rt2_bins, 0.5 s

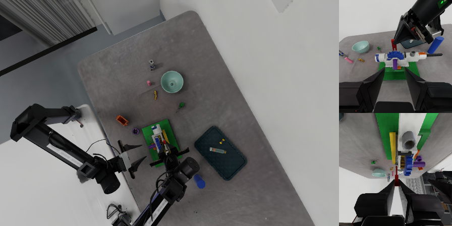R 370 -54 170, 8 70 -71, -99 12 0, 9. L 259 -38 155, 86 -5 -51, -11 -99 -9, 49. Camera 413 -17 936, 5 10 -99, 88 -47 0

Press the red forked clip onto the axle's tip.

0 128 128 128 128 128 128 255 128 128 128 128 128 128 108
